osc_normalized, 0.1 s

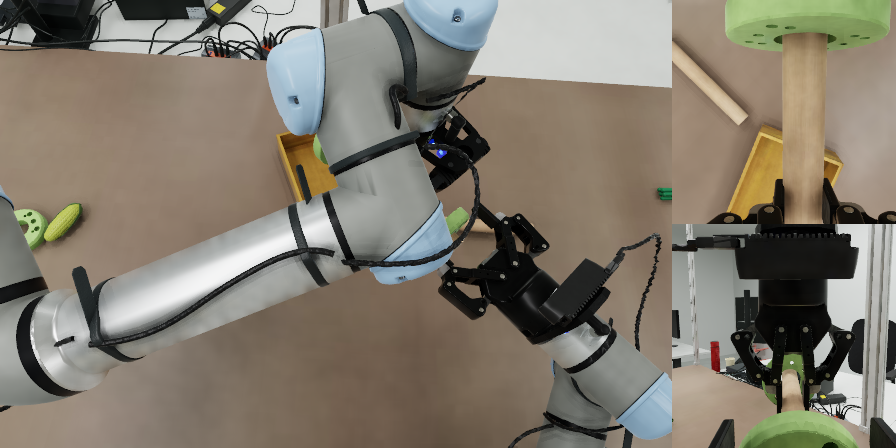R 457 -196 311, 72 70 0, 70 -72 0, 88. L 537 -116 278, 0 0 -100, -70 71 0, 27. Camera 227 -29 834, 39 -2 -92, 4 -100 4

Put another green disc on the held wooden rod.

[0.045, -0.082, 0.087, 0.000, 0.000, 0.000, -0.25, 0.000, 0.000, 0.000, 0.000, 0.000, 0.000, 0.81]
